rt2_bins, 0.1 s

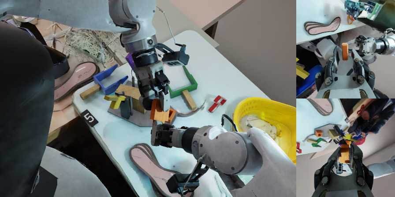R 330 -68 279, 10 76 -65, -60 56 57, 24. L 378 -43 307, -39 -58 -72, -8 -75 65, 38. Camera 16 -229 986, 46 28 -84, 52 -85 0

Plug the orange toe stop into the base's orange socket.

0 128 128 128 128 128 128 255 128 128 128 128 128 128 255
